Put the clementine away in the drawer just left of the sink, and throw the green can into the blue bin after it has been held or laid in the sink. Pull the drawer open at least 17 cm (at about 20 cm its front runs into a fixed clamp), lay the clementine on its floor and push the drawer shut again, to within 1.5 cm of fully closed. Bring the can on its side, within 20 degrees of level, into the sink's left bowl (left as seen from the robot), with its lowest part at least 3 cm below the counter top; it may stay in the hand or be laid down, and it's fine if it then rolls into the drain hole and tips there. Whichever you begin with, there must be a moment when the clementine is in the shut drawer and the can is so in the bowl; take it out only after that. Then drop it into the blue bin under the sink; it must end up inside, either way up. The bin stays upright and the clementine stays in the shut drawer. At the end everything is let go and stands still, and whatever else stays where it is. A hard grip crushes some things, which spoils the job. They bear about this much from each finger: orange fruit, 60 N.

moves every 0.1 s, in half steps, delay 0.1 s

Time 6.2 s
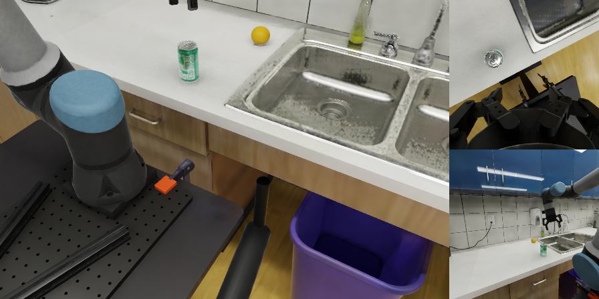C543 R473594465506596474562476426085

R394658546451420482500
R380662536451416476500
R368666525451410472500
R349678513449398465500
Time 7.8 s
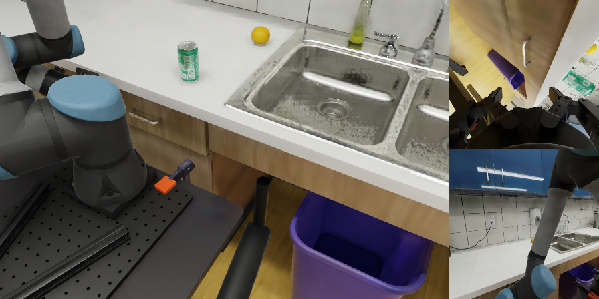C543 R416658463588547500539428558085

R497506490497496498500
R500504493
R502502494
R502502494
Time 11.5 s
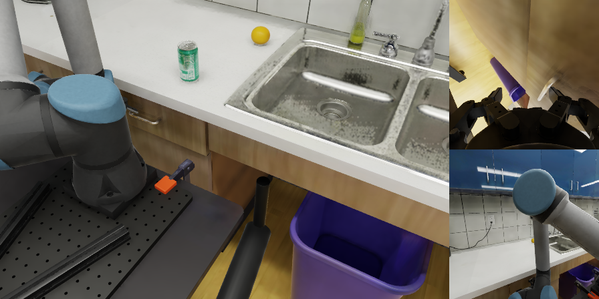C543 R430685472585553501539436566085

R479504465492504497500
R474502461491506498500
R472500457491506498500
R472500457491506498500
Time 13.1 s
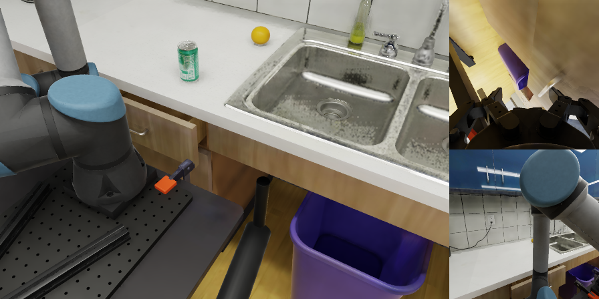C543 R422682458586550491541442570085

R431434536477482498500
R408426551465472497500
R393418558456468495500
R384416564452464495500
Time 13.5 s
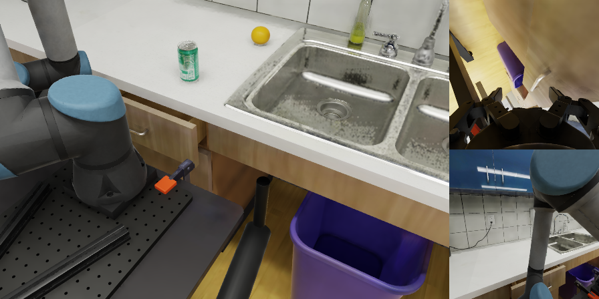C543 R414675462588548492535449579085

R381412564449464495500
R378412564448462497500
R378412564448462497500
R377412566448462497500
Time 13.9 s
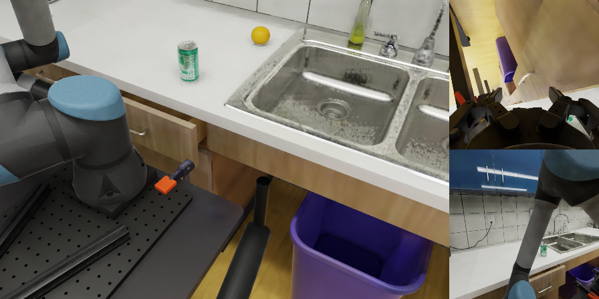C543 R400665470590544496520467592085

R377412566448462497500
R395424555458468496500
R415438545467474498500
R443456527478484499500
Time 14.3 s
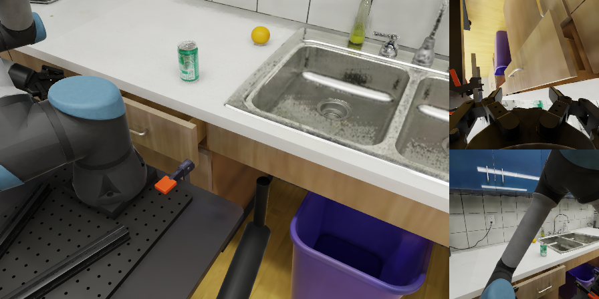C543 R387656477591542500506487599085

R464472518487490501500
R480482510494496501500
R488490506
R492492504
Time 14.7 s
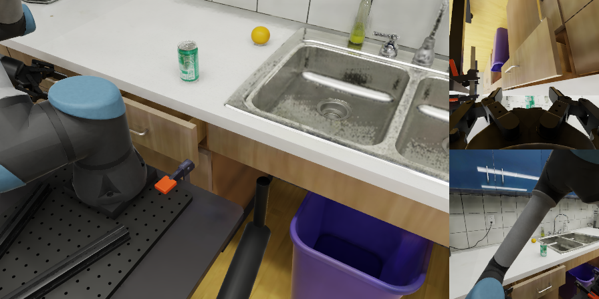C543 R383653479591542501502493600085

R493494502
R496496502
R496496502
hold
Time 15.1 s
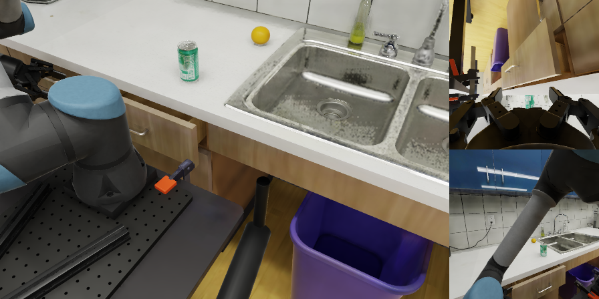C543 R382653479591542501502492600085

hold
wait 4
R502512507
R503520512
R505530521
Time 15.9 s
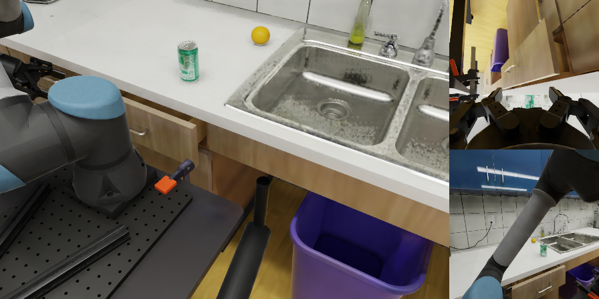C543 R382653479590543502502492600085

R505538526
R506542529
R506544532
R506544532
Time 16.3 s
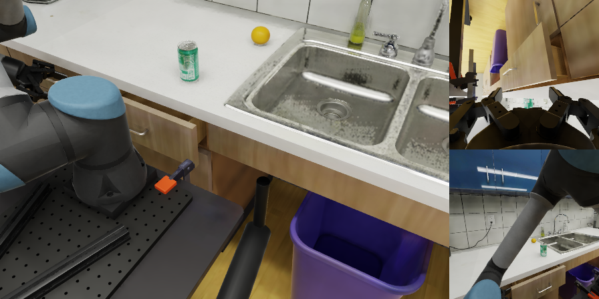C543 R382657482590543502502492600085

R508542530
R508542530
R509542529
R510544530
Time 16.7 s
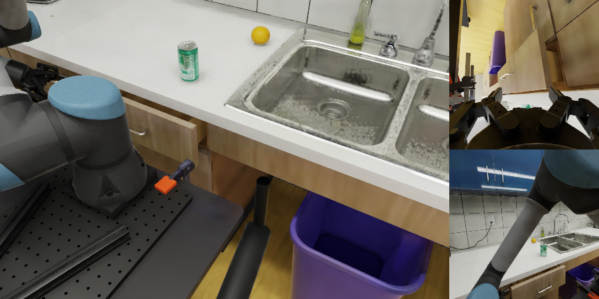C543 R383661486590543502502492600085

R510544530
R510544530
R518542526
R525538523
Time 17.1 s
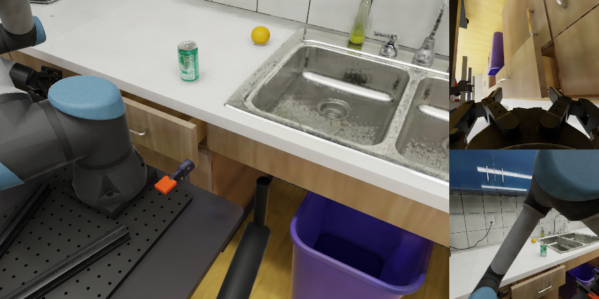C543 R383666489590543502502492600085

R525532516
R533528512
R540524507
R545522503
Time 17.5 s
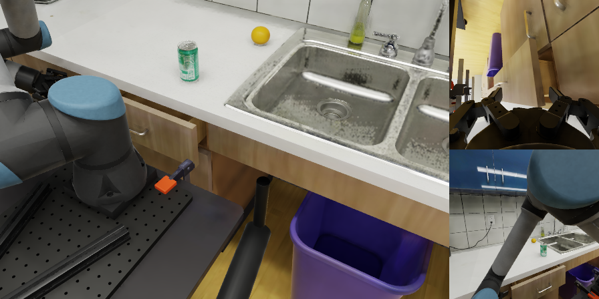C543 R386669491590543502502491600085

R549522501
R552522501
R543520499
R525516489
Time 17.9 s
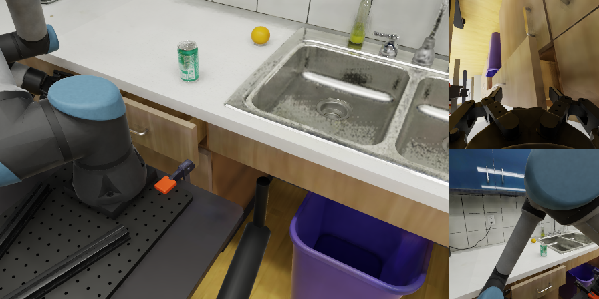C543 R391671492590543502502491600085

R509512477
R496508468
R488506462
R482504457
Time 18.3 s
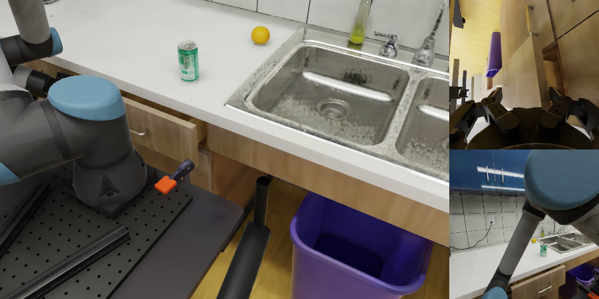C543 R392672489590543502502492600085

R479504455
R478504452
R479504455
R477502453
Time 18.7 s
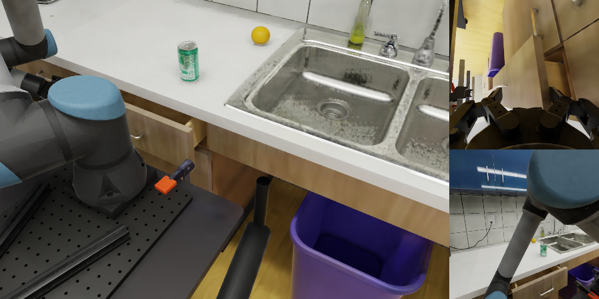C543 R389672485590543502502491600085

R477502453
R478502452
R478502452
R478502452
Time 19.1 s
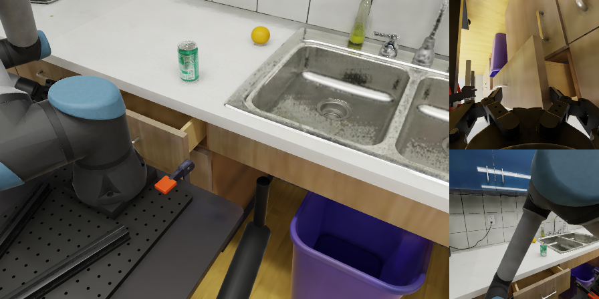C543 R386672480590543502502491600085

R477502451
R477502451
R478502452
R478502452
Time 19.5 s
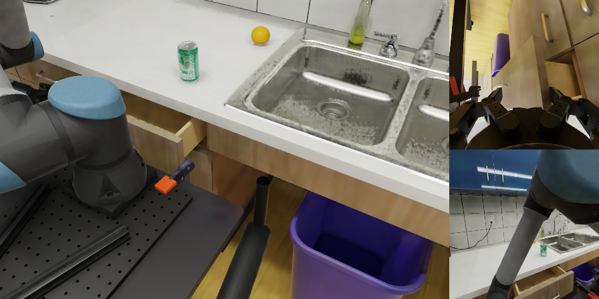C543 R383672475590543502502491600085

R477502453
R478502452
R478502452
R478502452
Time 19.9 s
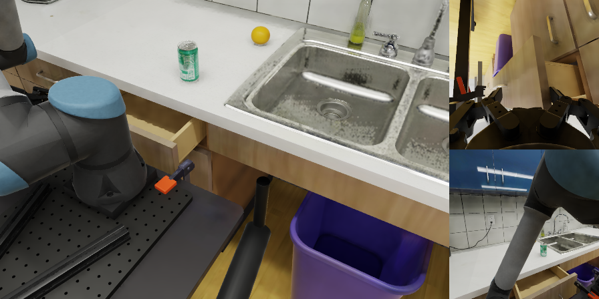C543 R380672470590543502502491600085

R480502456
R484502464
R488502469
R470464493
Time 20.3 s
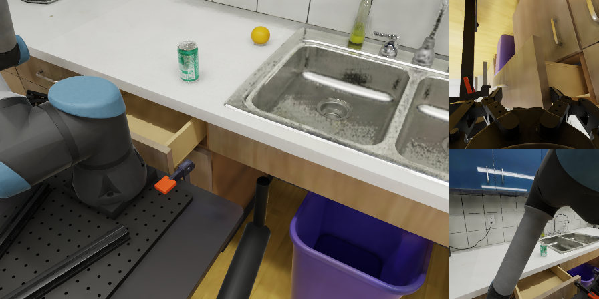C543 R377672465590543502502492600085

R452426512
R443386527502504501500
R440358538506510505500
R465346534517522510500
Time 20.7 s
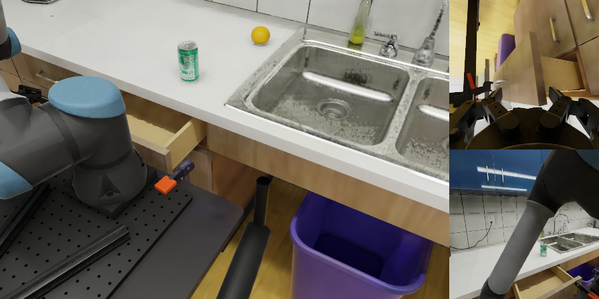C543 R372663467590543501503491600085

R489344529524532515500
R517346525530540520500
R537350524533546522500
R564354535536548522500
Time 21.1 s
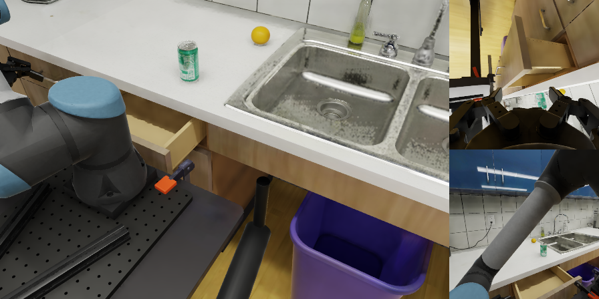C543 R371644470587549494516482597085

R585360543536548522500
R576396536525536516500
R558430525517524510500
R537460514510514507500
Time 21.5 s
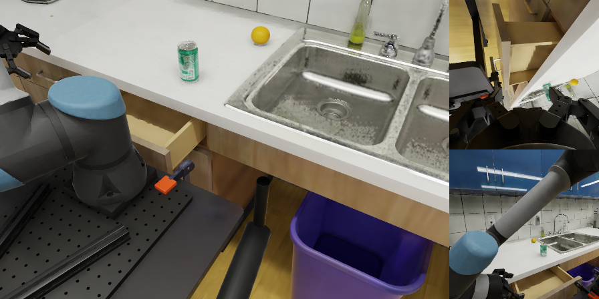C543 R379629475581557487535472589085

R521482505505508504500
R512492504
R507498500
R504500501
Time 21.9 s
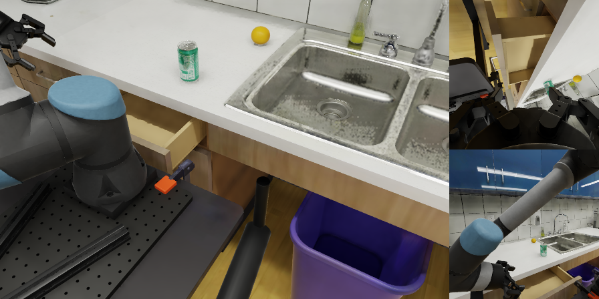C543 R381627476580559486538470588085

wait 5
R502504504500502500500
R513508519502510504500
R529514541507522510500
R551522572511536518500
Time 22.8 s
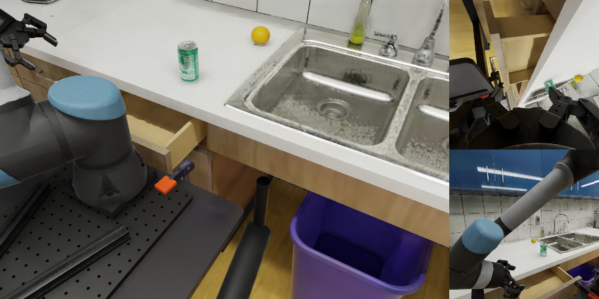C543 R382627477579560484541470586085

R579530602517550527500
R606536632522564534500
R639540659529576538500
R674540682535586543500
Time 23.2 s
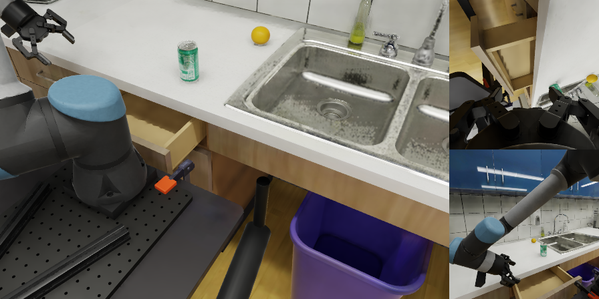C543 R392631489566570472562470573085

R644530645530568534500
R674528655536572536500
R708522663541578535500
R673516629534562528500
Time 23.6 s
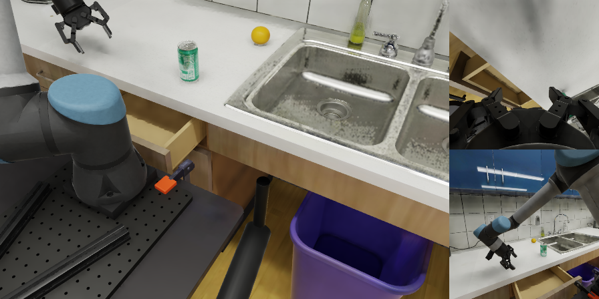C543 R412634508544583466585474545085

R716512639541570528500
R757504639549574528500
R714502610541558522500
R759494610546564522500
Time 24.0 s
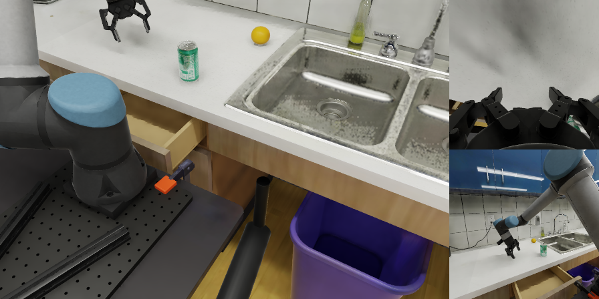C543 R438636525524593471597479513085

R695494576534546515500
R740486575541552515500
R779478566548558513500
R734482550540546510500
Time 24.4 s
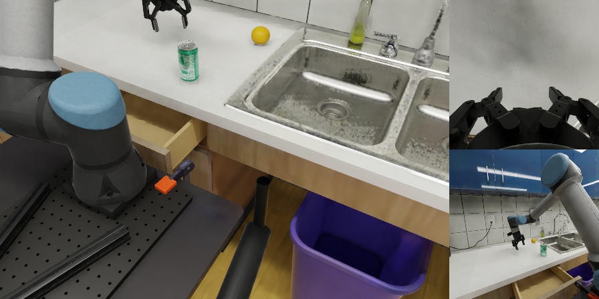C543 R465634535512598483598486488085

R765474538544550508500
R777468522544550505500
R719474512535538503500
R726470500534538500500
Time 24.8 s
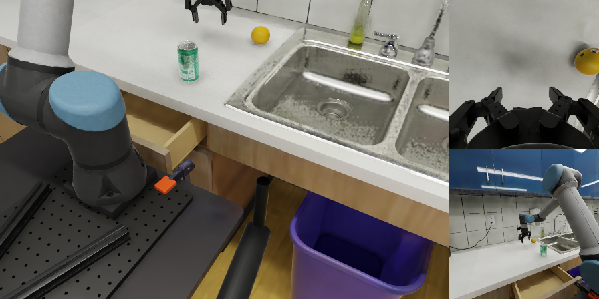C543 R496631539507600499594493466085

R713470487533534499500
R696470483528532498500
R659476483524524498500
R609482486516516499500
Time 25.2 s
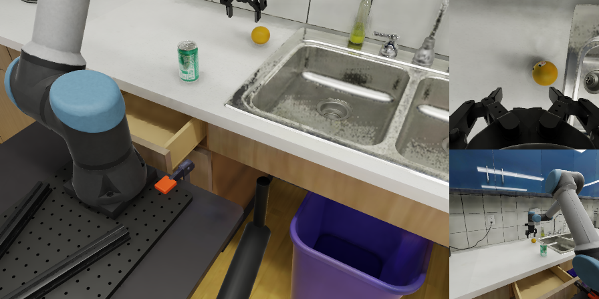C543 R520628538508599511588499453085

R566490491510510500500
R535496496506504499500
R518498499
R509500502
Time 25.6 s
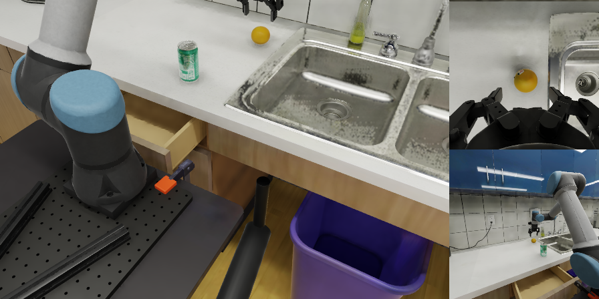C543 R528626537508599515586500449085

R504502501
hold
hold
hold
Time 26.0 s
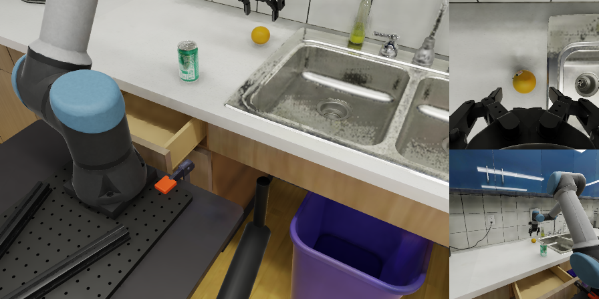C543 R528627537509598515586500449085

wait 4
R499510502
R500522503
R499534504
R499542504
R498548503
R498552503
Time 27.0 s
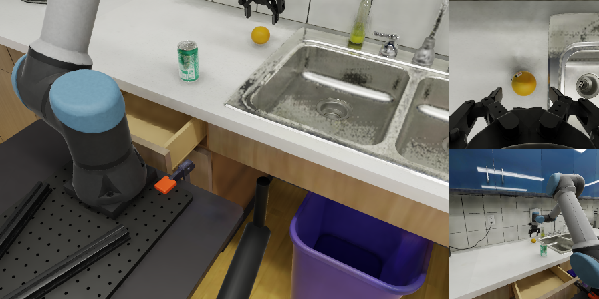C543 R529630538509598515586500449085

R498552503
R495550504
R496550505
R496550505
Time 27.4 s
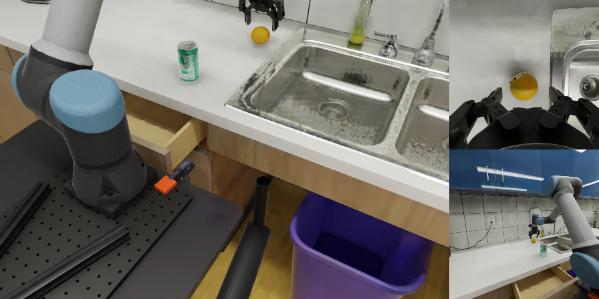C543 R529636538509598515586500449085

R498552506
R498552506
R496544505
R496540505
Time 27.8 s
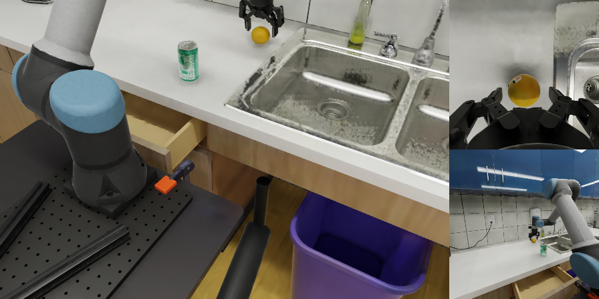C543 R530642539509598515586500449085

R495536504
R495528504499500502460
R494520501499500502460
R494512501499500502460
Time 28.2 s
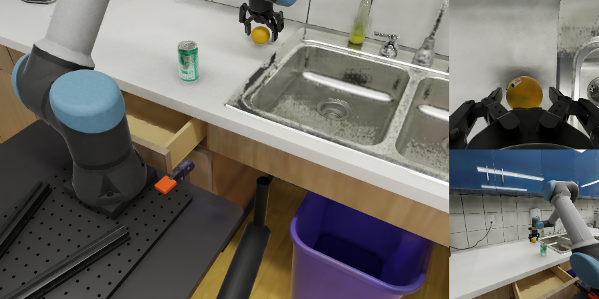C543 R530645539509598515586500449085

R494508501
R494504501500500500460
R496502502500500500465
R496502502500500500474
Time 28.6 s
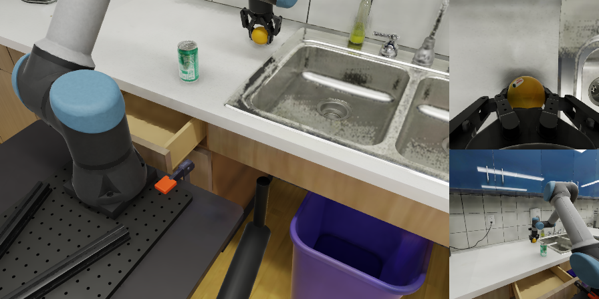C543 R530646539508598515586500449049

R497502500500500500477
R497502500500500500477
R498500499500500500477
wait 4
R495452496
R490406493
R459380475
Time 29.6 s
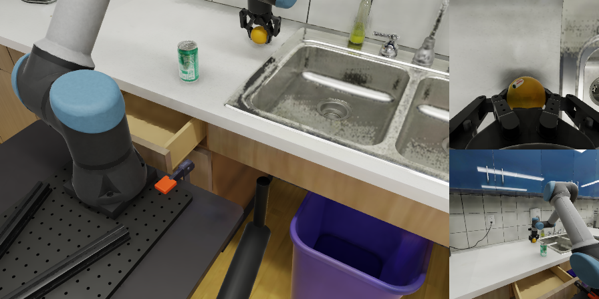C543 R529644539508599515586500449048

R430368456
R435396460
R449430468
R467460481
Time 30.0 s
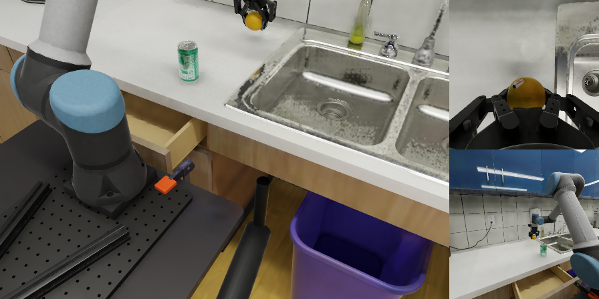C543 R522630535508599515586501449048

R483478490
R491488496
R497492498
R498494499
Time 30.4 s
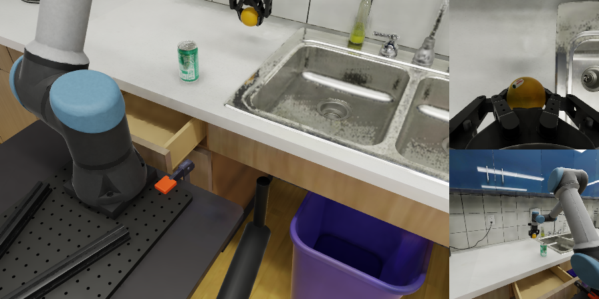C543 R520628534508598515586500449048

hold
hold
hold
hold
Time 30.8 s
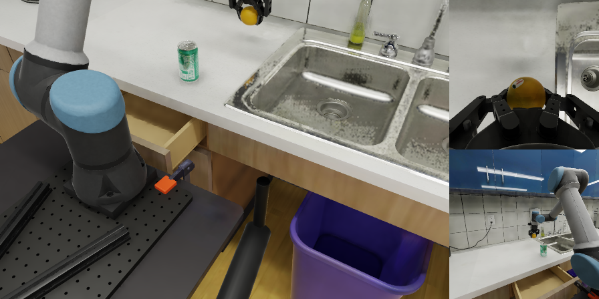C543 R520628534508599515586500449048

hold
R483502500
R430500494
R353500481499500502490
R263500458
R291500461
R233506428496500502490
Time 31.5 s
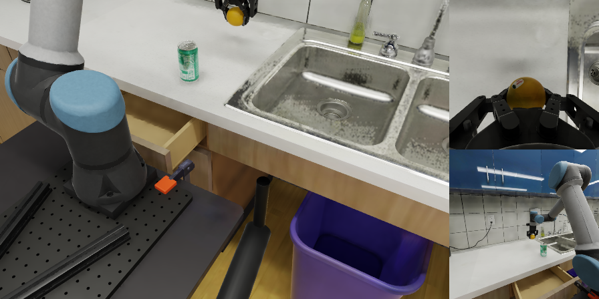C543 R501628531508599514586501449048

R299506439
R244512399
R306510417
R254518369
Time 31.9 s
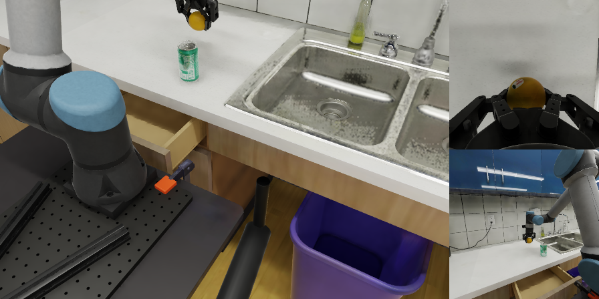C543 R473629522507599513586500449048

R313516393
R274526344
R331522376
R305534330
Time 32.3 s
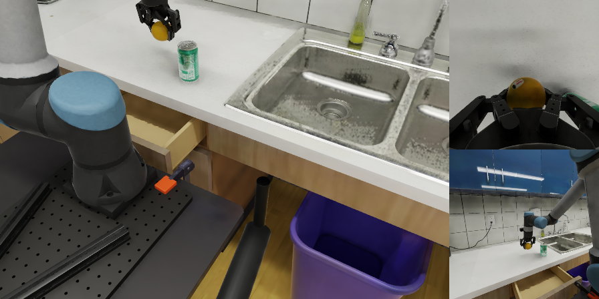C543 R447631507507599513586500449048

R301542294499500502490
R343536328
R352542312
R380540325
